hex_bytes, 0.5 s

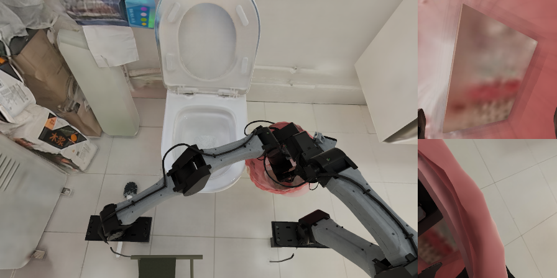R 352 718 267, 48 80 36, 84 -30 -46, 6. L 295 846 309, 52 84 -15, 17 -27 -95, 97. Camera 1245, 1 89 45, 100 -1 0

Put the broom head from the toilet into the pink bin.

7E57F07FF8017DB7F1FFF82C89E41076F802779000
